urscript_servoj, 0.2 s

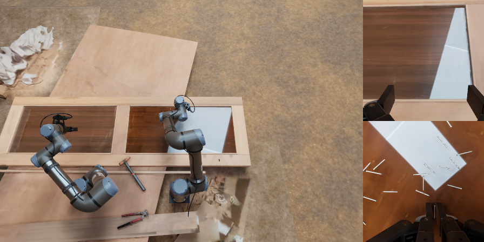R joints -78 -121 -95 -54 90 70, 649 -358 19, 0 1 -100, -86 -51 0, 8. L joints -45 -53 -112 -85 71 41, 367 419 392, 46 0 -89, -1 -100 0, 87. Camera -373 -358 1977, 45 -1 -89, 0 -100 1
servoj([-1.3647, -2.1096, -1.6599, -0.9360, 1.5743, 1.2246]) # right
rq_move(233) # right
servoj([-0.7888, -0.9267, -1.9513, -1.4830, 1.2457, 0.7135]) # left
rq_move(1) # left

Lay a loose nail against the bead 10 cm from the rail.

servoj([-1.3645, -2.1123, -1.6647, -0.9296, 1.5743, 1.2257]) # right
rq_move(231) # right
